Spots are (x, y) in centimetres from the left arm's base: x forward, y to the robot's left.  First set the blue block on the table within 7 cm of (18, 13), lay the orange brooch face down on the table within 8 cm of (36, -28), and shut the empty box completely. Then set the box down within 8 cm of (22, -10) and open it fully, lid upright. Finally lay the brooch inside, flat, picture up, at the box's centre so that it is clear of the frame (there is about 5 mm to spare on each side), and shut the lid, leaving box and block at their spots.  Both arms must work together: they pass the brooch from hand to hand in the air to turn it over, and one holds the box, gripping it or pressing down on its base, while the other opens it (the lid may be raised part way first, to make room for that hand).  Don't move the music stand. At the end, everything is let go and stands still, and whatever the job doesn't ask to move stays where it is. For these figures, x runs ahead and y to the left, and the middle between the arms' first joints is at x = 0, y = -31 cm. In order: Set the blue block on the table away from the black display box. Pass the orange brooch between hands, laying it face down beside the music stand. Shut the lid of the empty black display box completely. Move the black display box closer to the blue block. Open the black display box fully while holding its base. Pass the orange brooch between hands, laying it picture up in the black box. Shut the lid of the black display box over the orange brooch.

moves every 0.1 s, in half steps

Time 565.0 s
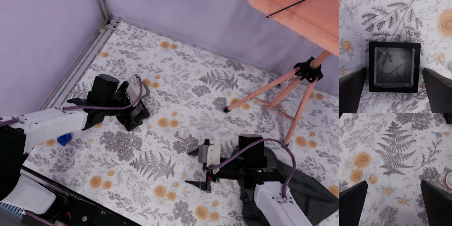C567 R511668277406532512513501599081 L468686329558572537555499416083

L510502504505508496500
L510502504505508496500
L508504503503508497500
L504504500501506497500
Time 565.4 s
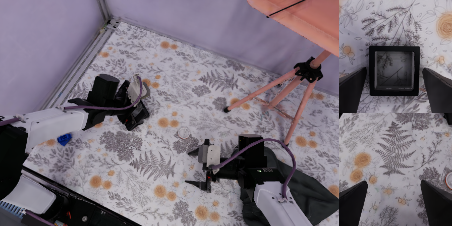C567 R511668277406532512513501599081 L469686329560571537552500415083

hold
hold
hold
hold
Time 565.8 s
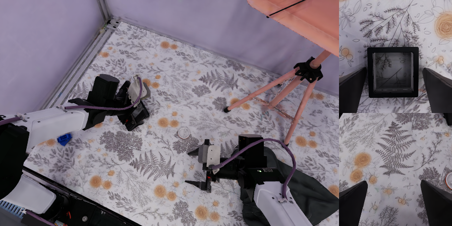C567 R511668277406532512513501599081 L469686329562570536551499414083

hold
hold
hold
L500500500498500501476
L500500500498498501476
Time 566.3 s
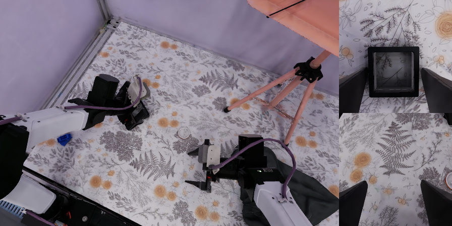C567 R511668277406532512513501599081 L469686329562570536551499414078

L500500500498498501482
L500500500498500501491
L500500500498500501491
L500500500500498500491
L500478500
L500454500
L499432481500486500490
